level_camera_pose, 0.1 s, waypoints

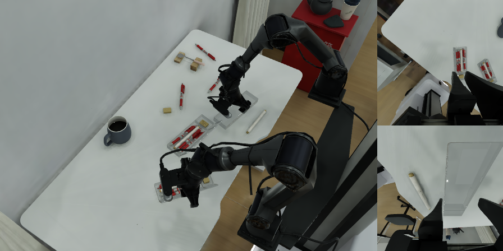R 196 1184 943, 25 94 23, -71 1 70, 83. L -17 1014 479, -23 97 10, -21 -15 97, 24. Camera 1232, 0 82 58, 100 0 0
R549796486525594523429501570083 L496754370477597510479485597024

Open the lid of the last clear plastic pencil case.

R550799487524594524429501570083 L496753370477597510479485597024
